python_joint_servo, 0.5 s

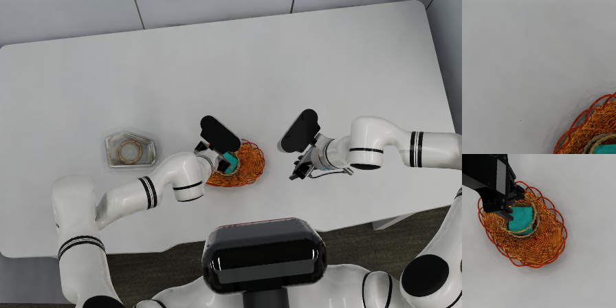R joints 51 69 -151 -108 61 55 31, 310 -146 163, 20 20 -96, 72 -69 1, 8. L joints -56 -104 152 78 -31 -53 -39, 379 42 78, 40 -19 -90, -69 -71 -15, 3. Camera 17 49 1366, 27 -3 -96, -12 -99 0
right.servo_j([0.898, 1.213, -2.644, -1.893, 1.070, 0.954, 0.540])
right.gripper.move(0.008)
left.servo_j([-0.977, -1.820, 2.660, 1.356, -0.539, -0.917, -0.681])
left.gripper.move(0.003)

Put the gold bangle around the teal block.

right.gripper.move(0.007)
left.servo_j([-0.984, -1.848, 2.665, 1.320, -0.518, -0.915, -0.688])
left.gripper.move(0.000)
